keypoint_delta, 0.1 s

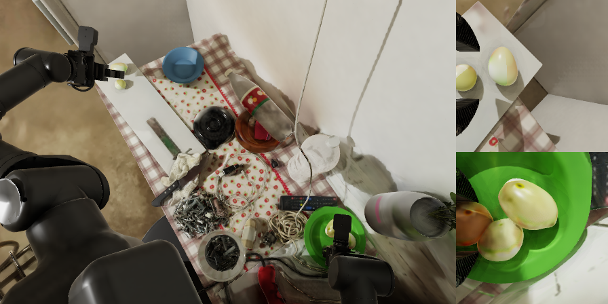R 380 1029 -62, 37 92 7, 92 -36 -16, 57. L -430 964 573, 8 88 46, 98 0 -17, 58. Camera 1063, 0 96 27, 100 0 0

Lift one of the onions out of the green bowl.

R499503502538485493462515506 L499496499505500500496500501
